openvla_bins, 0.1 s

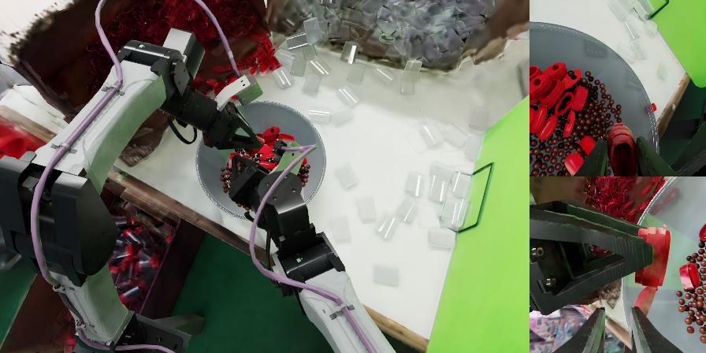R -42 -23 611, -46 -61 65, 60 33 73, 17. L -23 -68 628, 79 39 48, 23 53 -81, 18. Camera 752, -1 -34 -94

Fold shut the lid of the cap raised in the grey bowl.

127 128 132 128 129 127 14 128 128 128 128 128 128 31
